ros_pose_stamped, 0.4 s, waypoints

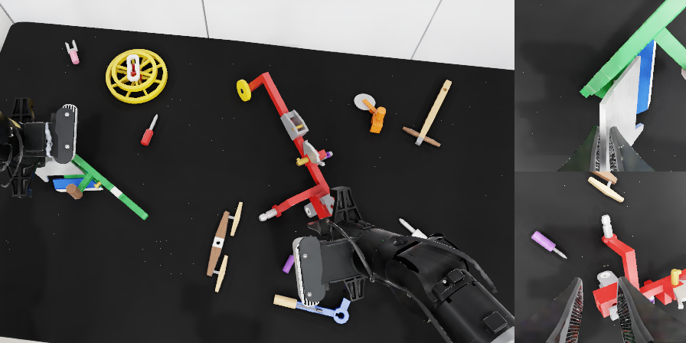R 272 -79 138, 35 41 -84, 86 22 46, 23. L 374 360 92, 23 4 -97, -96 -13 -24, 5. Camera 103 -8 800, 36 3 -93, 9 -100 0
right_pose: {position: {x: 0.2721, y: -0.0788, z: 0.1384}, orientation: {x: 0.557, y: 0.781, z: 0.280, w: 0.021}}
right_gripper: {position: 0.0229}
left_pose: {position: {x: 0.3741, y: 0.3596, z: 0.0922}, orientation: {x: -0.749, y: 0.652, z: -0.075, w: 0.092}}
left_gripper: {position: 0.0054}

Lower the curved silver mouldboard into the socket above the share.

right_pose: {position: {x: 0.2721, y: -0.0787, z: 0.1384}, orientation: {x: 0.557, y: 0.781, z: 0.281, w: 0.021}}
left_pose: {position: {x: 0.3788, y: 0.3598, z: 0.0860}, orientation: {x: -0.749, y: 0.653, z: -0.074, w: 0.086}}
left_gripper: {position: 0.0000}
